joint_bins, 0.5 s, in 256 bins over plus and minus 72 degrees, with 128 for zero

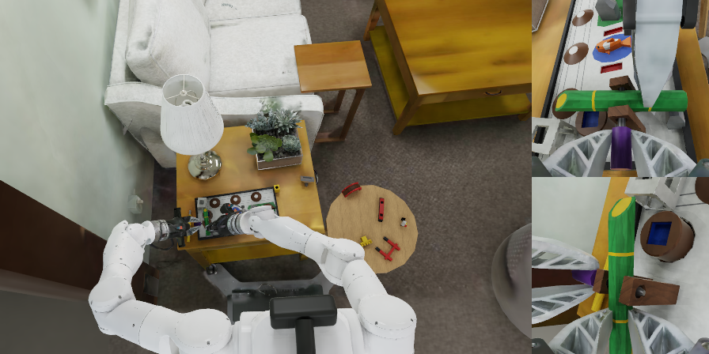R joints -47 -92 14 -51 96 28 -7, 407 263 63, 15 73 -67, 26 -68 -68, 15. L joints 47 -27 -7 -56 -25 -38 -39, 430 308 73, 30 -64 -71, -94 -8 -32, 13. Camera 17 59 1433, 40 -2 -92, -7 -100 -1

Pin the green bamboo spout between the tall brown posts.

128 128 128 128 128 128 128 0 128 128 128 125 129 130 129 0
